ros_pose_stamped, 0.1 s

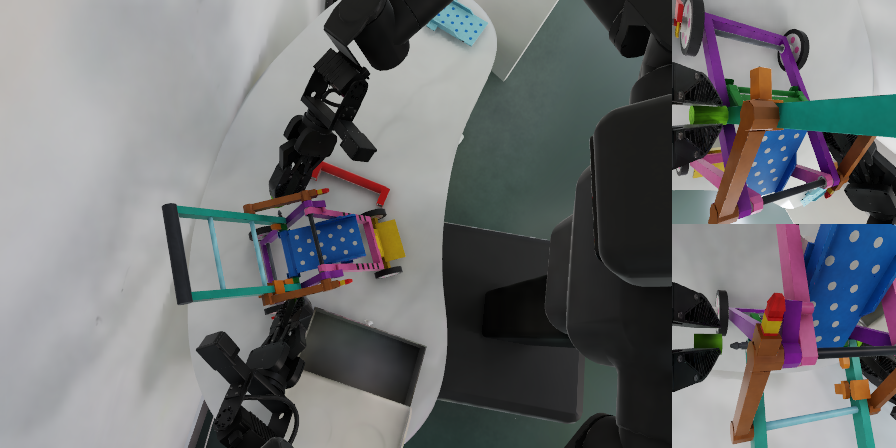R 485 -63 165, 30 70 -65, 67 32 67, 20. L 406 123 163, -5 -81 -58, -74 -36 57, 18. Camera 329 160 963, 5 -23 -97, -98 -21 0
right_pose: {position: {x: 0.4854, y: -0.0630, z: 0.1645}, orientation: {x: -0.401, y: -0.814, z: -0.420, w: 0.022}}
right_gripper: {position: 0.0198}
left_pose: {position: {x: 0.4057, y: 0.1233, z: 0.1628}, orientation: {x: 0.809, y: -0.369, z: 0.163, w: 0.427}}
left_gripper: {position: 0.0180}

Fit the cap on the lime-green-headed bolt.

right_pose: {position: {x: 0.4848, y: -0.0578, z: 0.1664}, orientation: {x: -0.404, y: -0.816, z: -0.413, w: 0.031}}
right_gripper: {position: 0.0000}
left_pose: {position: {x: 0.4057, y: 0.1233, z: 0.1628}, orientation: {x: 0.809, y: -0.369, z: 0.164, w: 0.428}}
left_gripper: {position: 0.0000}
